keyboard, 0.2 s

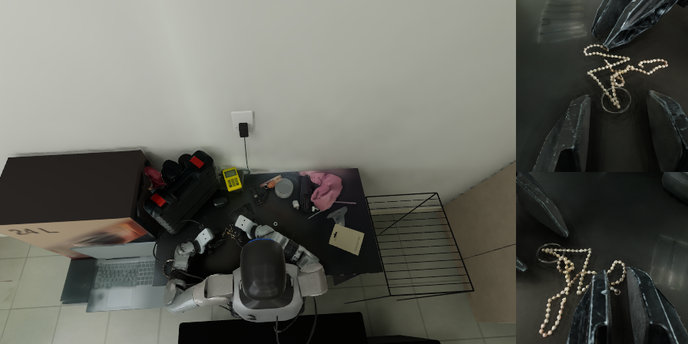R -127 1162 341, -81 48 33, 39 1 92, 10. L -179 1167 302, 78 42 47, 52 -1 -85, 33. Camera 1178, -2 89 46, 100 2 0

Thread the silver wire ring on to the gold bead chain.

R> d1 r7 s1 x1 L> a4 r5 s1
